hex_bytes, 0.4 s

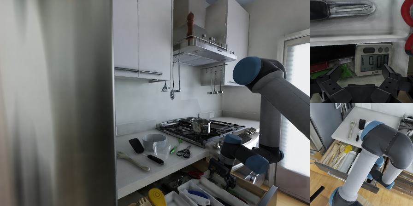R 367 510 684, -13 97 20, -53 -24 81, 80. Camera 379, 0 7 100, 100 0 0

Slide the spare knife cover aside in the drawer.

7F17767C78008008000DC
